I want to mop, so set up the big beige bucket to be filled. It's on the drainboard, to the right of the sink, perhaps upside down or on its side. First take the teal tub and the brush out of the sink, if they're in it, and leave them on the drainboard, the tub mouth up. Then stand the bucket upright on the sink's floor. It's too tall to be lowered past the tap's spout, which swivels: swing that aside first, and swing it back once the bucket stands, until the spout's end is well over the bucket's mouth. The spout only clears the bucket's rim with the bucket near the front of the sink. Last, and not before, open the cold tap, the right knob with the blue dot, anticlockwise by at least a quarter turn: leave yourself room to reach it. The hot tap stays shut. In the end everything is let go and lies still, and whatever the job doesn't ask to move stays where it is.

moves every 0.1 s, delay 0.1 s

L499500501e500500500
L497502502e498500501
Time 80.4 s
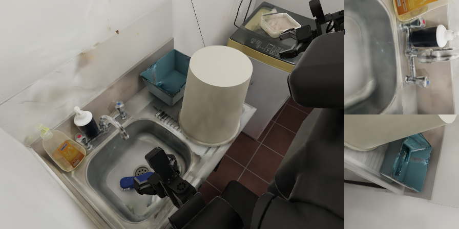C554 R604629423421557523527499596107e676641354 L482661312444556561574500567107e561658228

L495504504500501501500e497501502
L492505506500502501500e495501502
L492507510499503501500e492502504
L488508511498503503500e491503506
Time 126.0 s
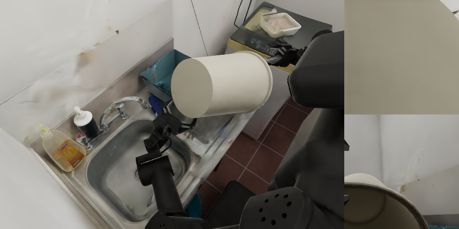C554 R597636422405474483477595481054e686604383 L519660377563478574577512438107e513650263

R489504492497503500500
R488503491497502500500
R492503492497501500500
R492500495499501500495
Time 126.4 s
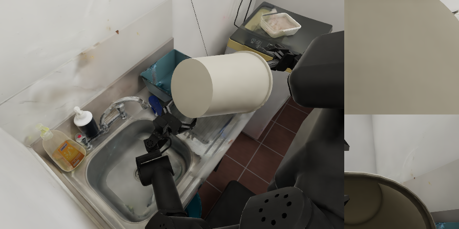C554 R593637419405473488476595478054e687605381 L519660377563478574577512438107e513650263

R491499497500500500495
R490497497
R490497498
R491497498
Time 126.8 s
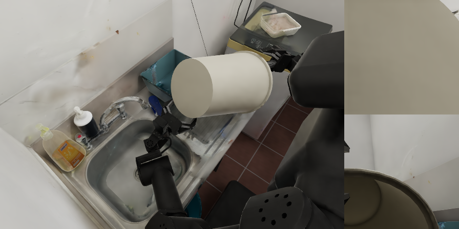C554 R590636418404473488476595478050e687605381 L519660377563478574577512438107e513650263

R492498498
R493497498
R494497498
R495498498
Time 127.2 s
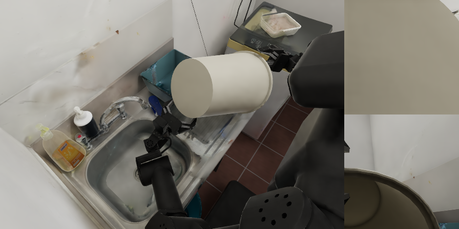C554 R587636418404473488476595478050e687605382 L519660377563478574577512438107e513650263

R494498498
R494498499
R495498499
R495498499
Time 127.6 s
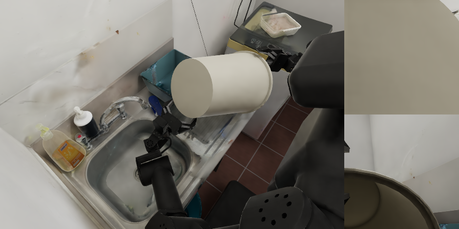C554 R586635418404473488476595478050e687605383 L519660377563478574577512438107e513650263

R496498498
R496498498
R496498499
R496498499
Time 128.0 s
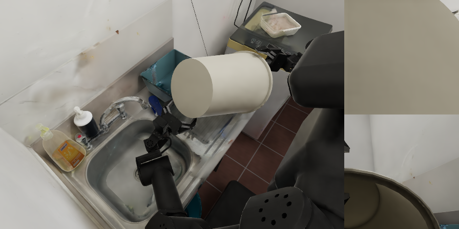C554 R584635418404473488476595478050e686605383 L519660377563478574577512438107e513650263

R496498499
R496499499
R496499498
R497498498
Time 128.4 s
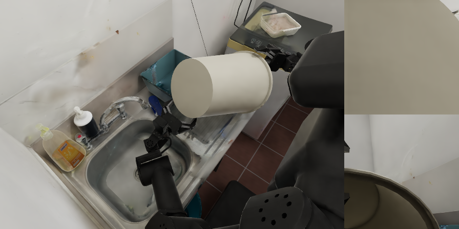C554 R583635418404473488476595478050e686605383 L519660377563478574577512438107e513650263

R497498499
R497498499
R496498499
R496498499
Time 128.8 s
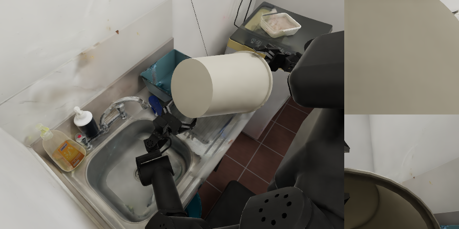C554 R582634417404473488476595478050e686605383 L519660377563478574577512438107e513650263

R497499499500500500460
R499499499500500500460
R499499499500500500463
R499499499500500501482
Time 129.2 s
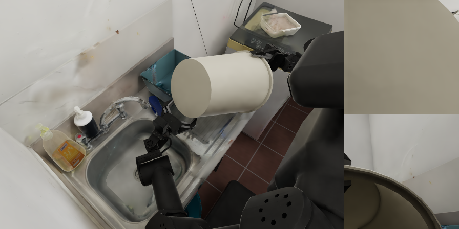C554 R582634417404474488477595478013e686604384 L519660377563478574577512438107e513650263

R500499499500500501495
R500499499500500500495
R499499499500500500495
hold
